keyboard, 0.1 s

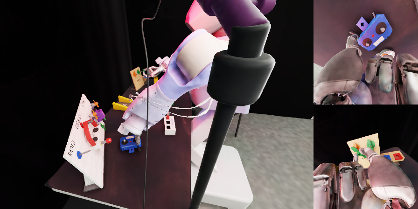R -112 423 1167, -97 -13 20, 24 -46 86, 13, tips -47 -78 196, -45 -99 196, -28 -75 101, -8 -76 93, 11 -84 84. L -121 540 508, -33 94 -8, -25 -1 97, 90, tips -61 45 196, -62 152 196, -28 79 96, -7 80 91, 13 87 82. Camera 597, 0 55 83, 100 0 0

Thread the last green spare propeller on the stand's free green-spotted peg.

R> a1 f1 w3 k1 e1 l1 x5 L> z2
